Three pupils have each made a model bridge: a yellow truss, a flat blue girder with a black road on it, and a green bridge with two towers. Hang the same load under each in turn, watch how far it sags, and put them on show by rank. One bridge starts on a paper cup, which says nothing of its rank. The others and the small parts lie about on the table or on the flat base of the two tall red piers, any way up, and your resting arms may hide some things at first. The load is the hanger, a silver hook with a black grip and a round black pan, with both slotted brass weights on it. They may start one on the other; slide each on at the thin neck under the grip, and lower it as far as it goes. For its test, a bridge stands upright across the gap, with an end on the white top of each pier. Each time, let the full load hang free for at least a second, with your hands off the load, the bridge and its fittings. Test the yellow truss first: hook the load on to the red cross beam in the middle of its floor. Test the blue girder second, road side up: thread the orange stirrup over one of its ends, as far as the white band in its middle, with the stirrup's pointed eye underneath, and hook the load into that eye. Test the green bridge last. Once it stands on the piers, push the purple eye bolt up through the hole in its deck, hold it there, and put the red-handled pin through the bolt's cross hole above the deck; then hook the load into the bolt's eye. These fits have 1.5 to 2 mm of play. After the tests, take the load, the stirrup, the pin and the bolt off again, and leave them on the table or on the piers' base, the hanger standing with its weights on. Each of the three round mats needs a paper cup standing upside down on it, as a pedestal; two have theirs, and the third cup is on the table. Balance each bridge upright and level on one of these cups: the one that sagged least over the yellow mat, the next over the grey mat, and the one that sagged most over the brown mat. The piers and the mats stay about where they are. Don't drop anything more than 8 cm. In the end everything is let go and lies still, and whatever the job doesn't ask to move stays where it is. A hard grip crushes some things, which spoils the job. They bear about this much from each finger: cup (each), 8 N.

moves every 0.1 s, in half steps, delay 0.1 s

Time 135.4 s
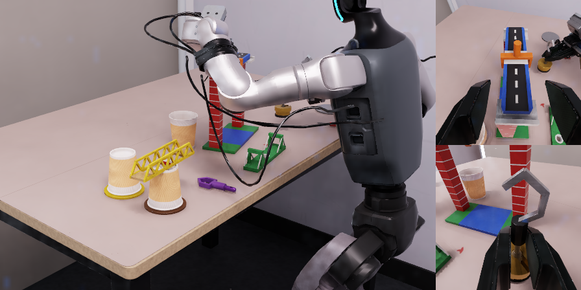C521 R545617635402519497498506600013e626608609 L508582603532543585594499465056e513581533

R517532565510486501490
R507542549508492499490
R506550531505496495490
R506542513
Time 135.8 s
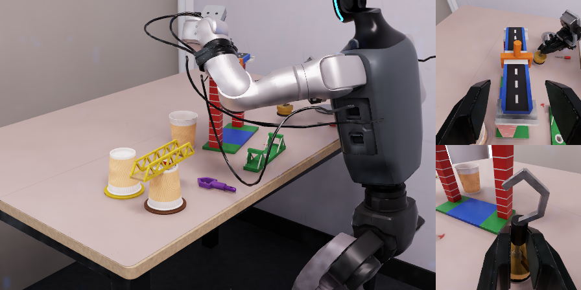C521 R547621644402516490490501599013e621608613 L508582603532543585594499465056e513581533

R503532508
R503526505
R502524502
R504516503
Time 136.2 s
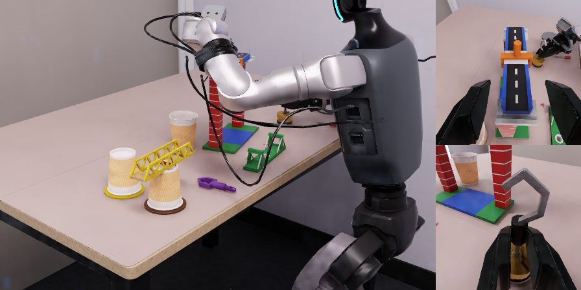C521 R547626645402517489489500599013e619609613 L508582603532543585594499465056e513581533

R504508503
R501502504500500498522
R501504504498500498522
R501504504498502498517
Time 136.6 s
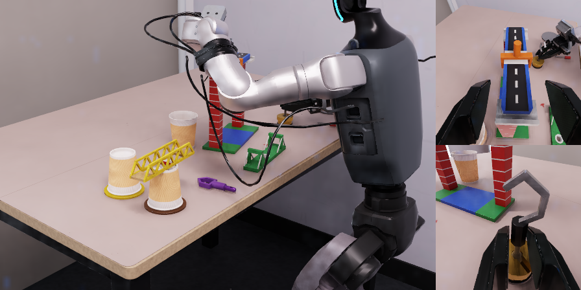C521 R547627645402516489489499599023e618609613 L508582603532543585594499465056e513581533

R506510503
R506508503
R504504501
hold
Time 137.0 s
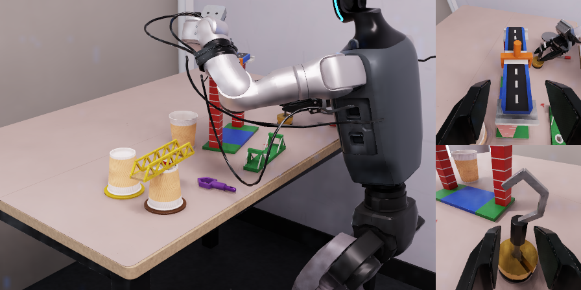C521 R548627645402517489489500599033e618609613 L508582603532543585594499465056e513581533

hold
hold
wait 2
L503512508
L506522517
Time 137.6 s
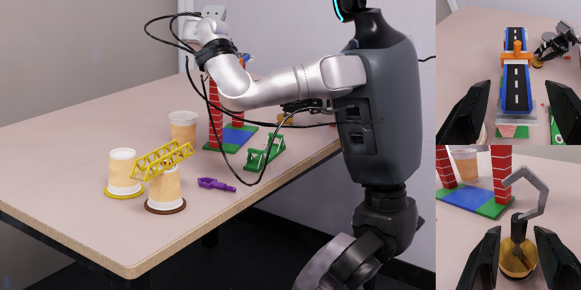C521 R548628645402517489489500599033e619609613 L508582603532543585594499465056e513582533

L509530523500502502500
L509530521
L506526515
L504522513
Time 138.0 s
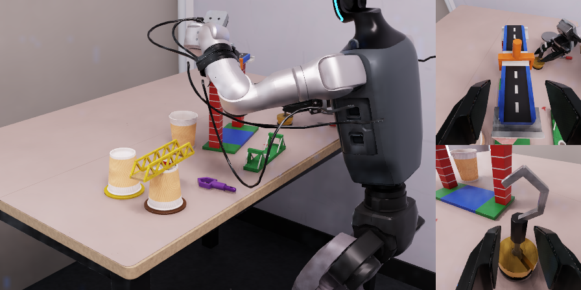C521 R548628645402517489489500599033e619609613 L510586607533542584593499464056e514584535

L505520511
L505520511
L505520511
L505518511
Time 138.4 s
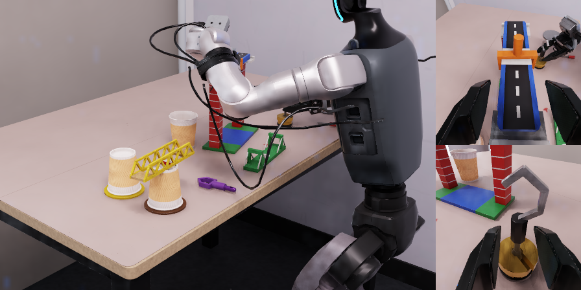C521 R548628645402517489489500599033e619609613 L510588608533542584593499464056e514586536

L505518511
L503512506500500502468
L501508504500500502468
L502506500500500502480
